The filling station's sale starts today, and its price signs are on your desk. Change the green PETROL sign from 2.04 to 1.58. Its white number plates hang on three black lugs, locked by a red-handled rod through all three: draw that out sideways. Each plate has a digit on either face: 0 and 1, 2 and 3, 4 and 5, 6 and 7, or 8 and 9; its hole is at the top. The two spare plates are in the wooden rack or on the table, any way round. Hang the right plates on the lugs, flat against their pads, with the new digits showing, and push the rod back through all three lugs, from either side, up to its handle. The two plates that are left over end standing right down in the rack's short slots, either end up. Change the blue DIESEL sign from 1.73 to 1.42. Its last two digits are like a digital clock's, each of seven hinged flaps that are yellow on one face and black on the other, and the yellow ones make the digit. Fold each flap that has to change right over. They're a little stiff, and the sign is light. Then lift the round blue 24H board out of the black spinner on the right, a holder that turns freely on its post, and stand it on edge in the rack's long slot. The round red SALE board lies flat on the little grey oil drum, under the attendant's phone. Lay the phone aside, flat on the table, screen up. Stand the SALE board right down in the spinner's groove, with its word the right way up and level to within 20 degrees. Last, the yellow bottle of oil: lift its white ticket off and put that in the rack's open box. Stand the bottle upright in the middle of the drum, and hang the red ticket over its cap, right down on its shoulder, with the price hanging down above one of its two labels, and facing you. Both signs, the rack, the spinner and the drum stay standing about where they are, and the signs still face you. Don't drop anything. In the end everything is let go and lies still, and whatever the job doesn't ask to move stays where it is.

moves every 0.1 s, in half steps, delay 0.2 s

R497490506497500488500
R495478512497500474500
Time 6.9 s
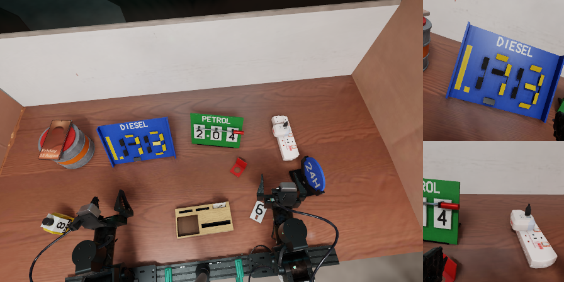C563 R549673306503506600599487498096 L415676291486510598593467517095

R492474517492500461500
R490460521495500453500
R489452525497500449489
R491458527496500447489
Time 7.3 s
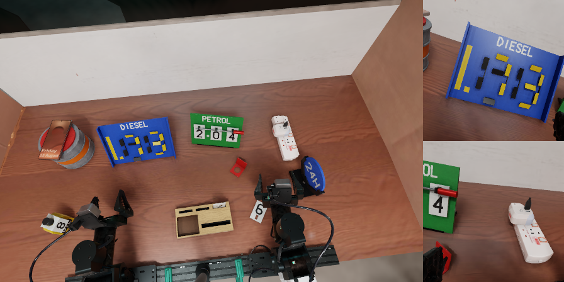C563 R547676308503513599597475500096 L415676291486510598593467517095

R489462531496498445484
R486462535496498445489
R482464536496496445484
R480466540498496445489
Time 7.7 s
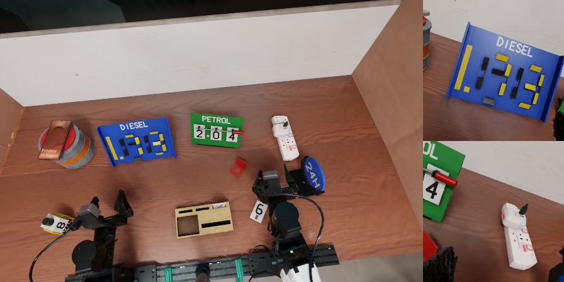C563 R545675312504519598587451506077 L415676291486510598593467517095

R477466542498496445485
R475470544498494445490
R473472547498494447485
R471474549500494448489
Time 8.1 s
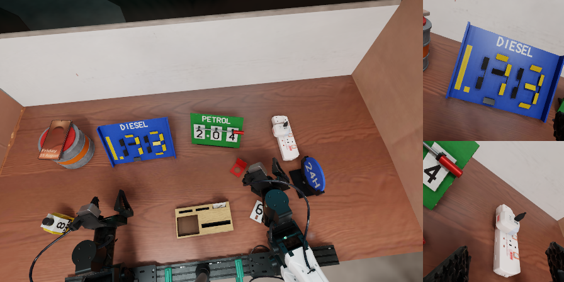C563 R542676318506525597570430514056 L415676291486510598593467517095

R464480552498492447484
R462488554496492447489
R457492560498492447493
R453496561498490447500
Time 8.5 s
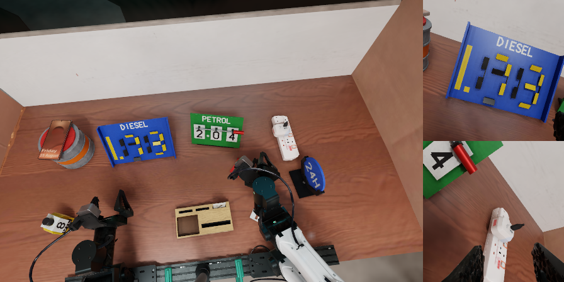C563 R537679325508531595547415523035 L415676291486510598593467517095

R451506561497490451500
R452506557499492458500
R456504552500492466500
R466494539503494476500
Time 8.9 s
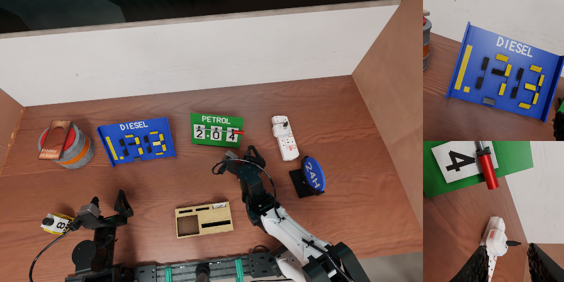C563 R530684333510534593522408531031 L415676291486510598593467517095

R478490538506498485500
R484488538507500491500
R486490539505500492500
R490490535505500494500
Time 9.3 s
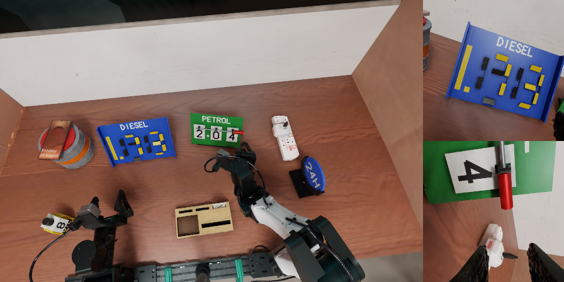C563 R526688338511535593509407535031 L415676291486510598593467517095

R490486533506500497500
R493486531506500499500
R495486532506500499500
R494486534506502501500
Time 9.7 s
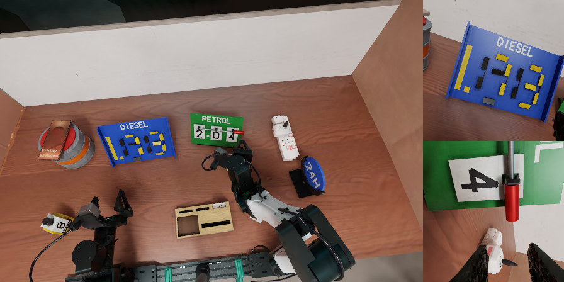C563 R525690341512536593505407536031 L415676291486510598593467517095

R493486531506500501500
R493484525506500501500
R496480522508500503500
R496478520508500503500
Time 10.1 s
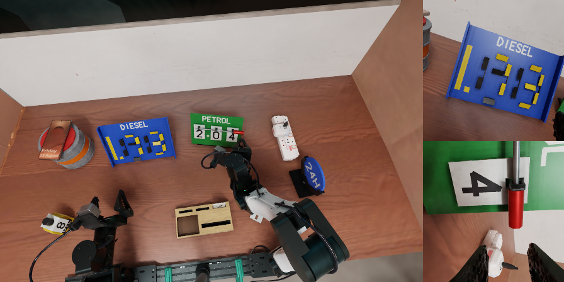C563 R525691343512536592503407536031 L415676291486510598593467517095

R496480520506500503500
R494482519506500503500
R494484515
R497492508
